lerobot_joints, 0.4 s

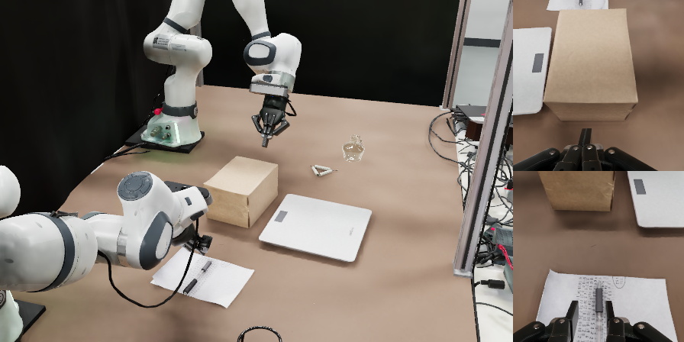R joints -59 66 69 -148 -99 158 4, 344 -198 83, 8 59 -80, 99 -12 0, 32. L joints 83 32 -95 -154 -6 154 92, 381 307 145, -9 -57 -82, -99 15 0, 0. Camera 779 -1181 852, -24 85 -46, 96 28 0
{"right_j1.pos": -59.2, "right_j2.pos": 66.2, "right_j3.pos": 68.8, "right_j4.pos": -148.2, "right_j5.pos": -98.9, "right_j6.pos": 157.5, "right_j7.pos": 4.5, "right_grip.pos": 36, "left_j1.pos": 82.6, "left_j2.pos": 31.9, "left_j3.pos": -94.6, "left_j4.pos": -154.5, "left_j5.pos": -6.1, "left_j6.pos": 154.1, "left_j7.pos": 92.4, "left_grip.pos": 0}

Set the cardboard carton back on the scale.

{"right_j1.pos": -54.5, "right_j2.pos": 66.9, "right_j3.pos": 70.8, "right_j4.pos": -146.1, "right_j5.pos": -100.2, "right_j6.pos": 155.6, "right_j7.pos": 9.9, "right_grip.pos": 21, "left_j1.pos": 82.6, "left_j2.pos": 31.9, "left_j3.pos": -94.6, "left_j4.pos": -154.5, "left_j5.pos": -6.1, "left_j6.pos": 154.2, "left_j7.pos": 92.4, "left_grip.pos": 0}
